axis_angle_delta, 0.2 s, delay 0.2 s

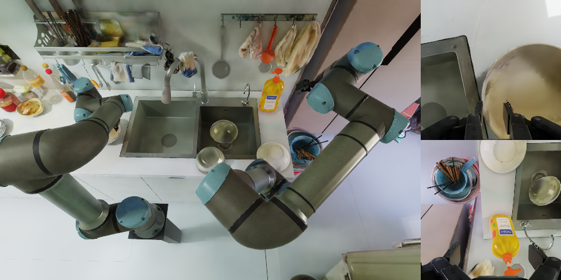R 361 -416 588, 44 -4 -90, 13 99 3, 88. L 479 502 280, -2 0 -100, 32 95 0, 29. Camera -187 15 1229, 50 -3 -87, -8 -100 -2

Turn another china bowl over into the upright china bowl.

left position: 2.1 3.9 -0.1; rotation: 0.14 -0.30 0.94 7.7; gripper: 2.9
